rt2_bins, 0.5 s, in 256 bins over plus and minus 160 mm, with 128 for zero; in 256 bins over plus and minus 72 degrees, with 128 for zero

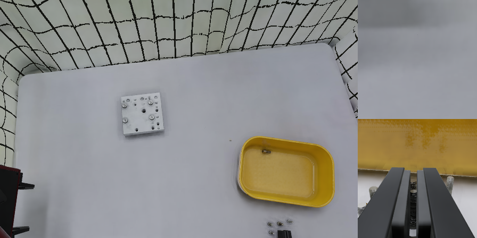R 266 -173 28, 100 -6 -4, -6 -100 0, 3. L 378 433 132, 0 0 -100, 100 -2 0, 78. Camera 376 111 720, 30 -5 -95, -7 -100 3

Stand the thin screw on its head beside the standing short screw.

0 128 127 125 128 128 128 196 128 128 128 128 128 128 1
